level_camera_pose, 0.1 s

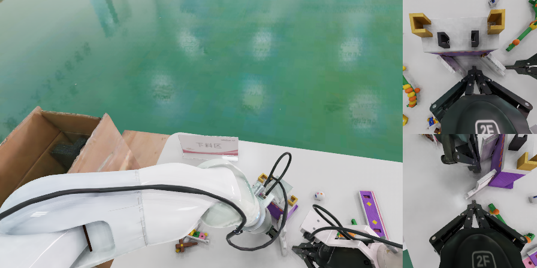R 169 696 166, -41 86 30, 63 4 77, 0. L 95 694 237, 26 94 22, 67 -1 -74, 0. Camera 719, -9 76 64, 99 12 0
R542674292459586530563504577000 L524673309526594522567499426000

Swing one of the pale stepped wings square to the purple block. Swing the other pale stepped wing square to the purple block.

R538674292459586529563504578000 L520674310525594522566500425000
